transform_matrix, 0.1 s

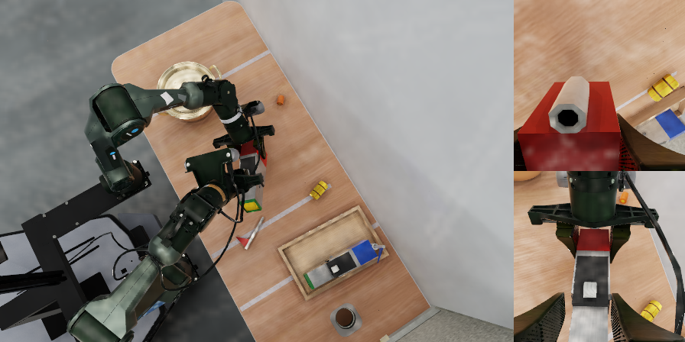R 260 -25 194, 49 27 -83, 86 -34 39, 35. L 332 24 75, 9 -64 -77, 85 -35 39, 48. Camera 213 -201 1102, 10 18 -98, 87 -49 0
right matrix: 0.171 0.856 0.489 0.260 0.902 -0.336 0.273 -0.025 0.397 0.394 -0.829 0.194; gripper: 0.035
left matrix: 0.518 0.851 0.087 0.332 0.687 -0.353 -0.636 0.024 -0.510 0.389 -0.767 0.075; gripper: 0.048

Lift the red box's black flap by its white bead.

right matrix: 0.167 0.856 0.489 0.264 0.903 -0.332 0.273 -0.023 0.395 0.396 -0.829 0.185; gripper: 0.036
left gripper: 0.003
